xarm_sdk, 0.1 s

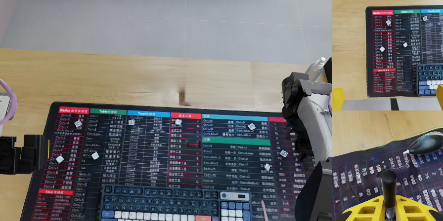R 388 -396 107, -17 -64 -75, -97 24 1, 9. L 271 290 313, 47 -2 -88, 0 -100 2, 94. Camera 75 0 852, 47 2 -88, 6 -100 1
right.set_servo_cartesian([388.1, -395.7, 107.2, 179.4, -41.6, -103.7])
right.set_gripper_position(85)
left.set_servo_cartesian([270.6, 290.5, 313.4, 178.6, -28.2, 0.8])
left.set_gripper_position(850)

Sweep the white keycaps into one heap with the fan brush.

right.set_servo_cartesian([383.3, -405.1, 100.4, 179.5, -44.8, -104.3])
right.set_gripper_position(0)
left.set_servo_cartesian([270.5, 290.5, 313.4, 178.6, -28.2, 0.8])
